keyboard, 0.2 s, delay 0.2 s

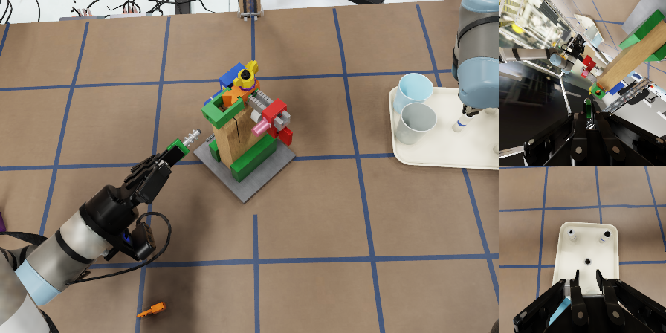R 439 694 461, 33 94 1, -1 1 -100, 37. L -148 550 278, 74 -20 65, -38 67 64, 10. Camera 809, -4 91 41, 100 4 0

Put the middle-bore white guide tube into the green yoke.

L> a1 f3 w4 k18 e1 l12 x10
